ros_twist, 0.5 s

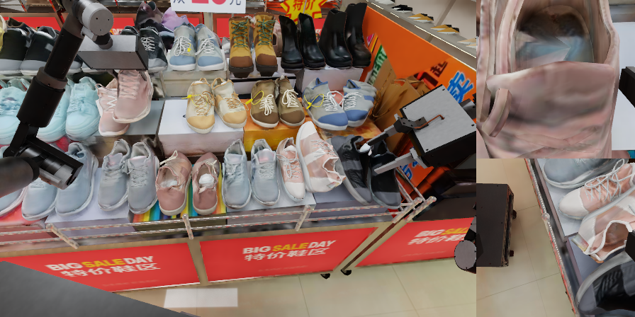R 568 -223 276, -2 56 -82, 100 3 0, 82. L 716 482 287, 53 18 -83, 30 -95 -1, 74. Base. Head 13 47. Camera 139 16 638, 67 13 -73, 23 -97 3

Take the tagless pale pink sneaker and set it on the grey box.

right_twist: {linear: {x: 0.001, y: -0.001, z: 0.001}, angular: {x: 0.00, y: -0.01, z: 0.00}}
right_gripper: {position: 0.082}
left_twist: {linear: {x: 0.036, y: 0.016, z: -0.163}, angular: {x: -0.01, y: 0.02, z: 0.03}}
left_gripper: {position: 0.032}
cmd_vel: {linear: {x: 0.000, y: 0.000}, angular: {z: 0.000}}
head: {pan: 0.00, tilt: 0.00}
